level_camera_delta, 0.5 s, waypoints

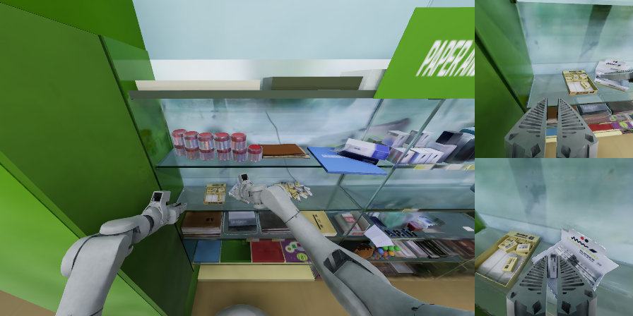R -1 596 625, -26 62 74, 94 0 34, 23. L -280 540 461, 8 59 81, 100 0 -10, 25. Base. Camera 638, 0 50 87, 100 0 0

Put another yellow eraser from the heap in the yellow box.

R558455457513500502523 L500500500500500500501
